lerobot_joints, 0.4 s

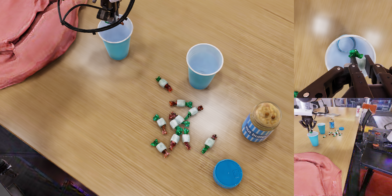R joints 17 43 -4 -96 7 141 72, 665 165 150, 1 4 -100, 90 44 3, 18. Camera 299 -316 921, 30 30 -91, 70 -72 0
{"j1.pos": 17.1, "j2.pos": 43.3, "j3.pos": -4.2, "j4.pos": -95.8, "j5.pos": 6.5, "j6.pos": 141.0, "j7.pos": 71.7, "grip.pos": 21}

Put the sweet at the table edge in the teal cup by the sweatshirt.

{"j1.pos": 18.6, "j2.pos": 43.5, "j3.pos": -5.8, "j4.pos": -94.9, "j5.pos": 4.9, "j6.pos": 139.0, "j7.pos": 73.4, "grip.pos": 0}
